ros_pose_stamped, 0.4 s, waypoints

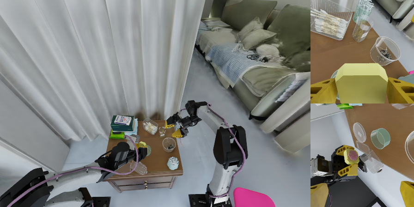R 320 -119 178, -16 83 -54, -15 -56 -81, 81. L 250 44 121, 64 -62 -45, -49 -78 39, 53. Camera -89 -11 822, 70 -3 -71, -2 -100 2
right_pose: {position: {x: 0.3201, y: -0.1189, z: 0.1776}, orientation: {x: -0.877, y: 0.030, z: 0.108, w: 0.468}}
right_gripper: {position: 0.0811}
left_pose: {position: {x: 0.2504, y: 0.0438, z: 0.1209}, orientation: {x: 0.842, y: -0.136, z: 0.428, w: 0.301}}
left_gripper: {position: 0.0526}

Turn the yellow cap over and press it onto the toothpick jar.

right_pose: {position: {x: 0.3188, y: -0.0396, z: 0.1720}, orientation: {x: -0.789, y: 0.059, z: 0.233, w: 0.566}}
right_gripper: {position: 0.0804}
left_pose: {position: {x: 0.2774, y: 0.0047, z: 0.1678}, orientation: {x: 0.706, y: -0.093, z: 0.555, w: 0.430}}
left_gripper: {position: 0.0407}
